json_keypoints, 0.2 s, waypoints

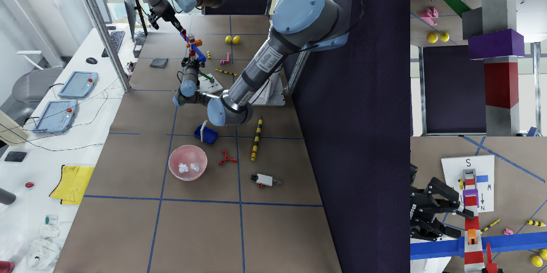R 535 -15 434, -45 -31 -84, 46 -89 8, 12. L 475 -5 286, -5 -100 0, 100 -5 -1, 57. Camera 360 1117 1016, 3 -58 -82, -100 -4 -2
{"right": {"points": [589.8, 21.5, 534.3, 527.9, -0.9, 432.7, 542.7, -29.6, 435.1]}, "left": {"points": [481.0, 115.2, 286.4, 513.5, -6.6, 285.9, 436.6, -2.8, 286.4]}}

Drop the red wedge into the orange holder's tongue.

{"right": {"points": [588.0, 27.9, 532.0, 526.1, 0.7, 432.3, 535.6, -16.9, 433.2]}, "left": {"points": [481.1, 115.3, 286.3, 513.7, -6.5, 285.9, 436.5, -2.6, 286.4]}}
